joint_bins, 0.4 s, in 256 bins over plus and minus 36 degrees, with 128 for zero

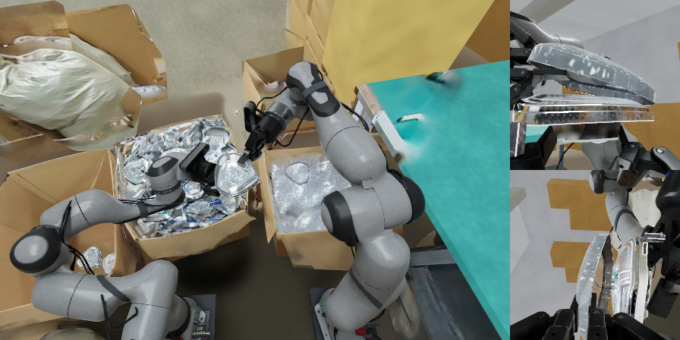R joints 29 12 -20 -98 73 49 -31, 351 24 891, -80 60 -6, 6 -1 -100, 12. L joints -100 -73 87 -138 -38 106 107, 324 45 814, -54 -77 35, -82 58 0, 68. Camera -107 -7 1551, 54 0 -84, -5 -100 -3

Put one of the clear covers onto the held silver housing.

128 128 128 127 127 129 126 1 128 128 128 128 128 128 128 79
